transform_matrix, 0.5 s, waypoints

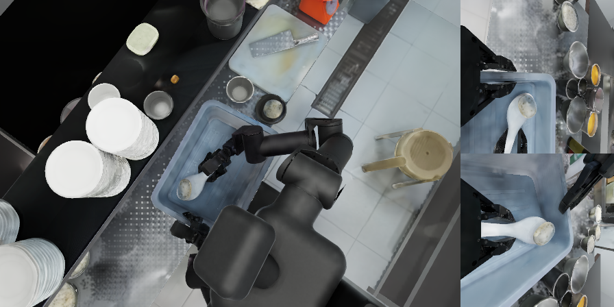R 281 -92 68, 20 59 -78, 97 -24 6, 45. L 244 106 117, 58 5 -81, 9 -100 0, 30. Camera 149 -95 1260, 8 -12 -99, -83 -56 0
right matrix: 0.155 0.968 0.196 0.281 0.766 -0.243 0.595 -0.092 0.624 0.058 -0.780 0.068; gripper: 0.045
left matrix: 0.810 0.087 0.580 0.244 0.071 -0.996 0.050 0.106 0.583 0.000 -0.813 0.117; gripper: 0.030

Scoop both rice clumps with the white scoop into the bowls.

right matrix: 0.186 0.959 0.215 0.277 0.762 -0.279 0.585 -0.127 0.620 0.055 -0.782 0.092; gripper: 0.000
left gripper: 0.000
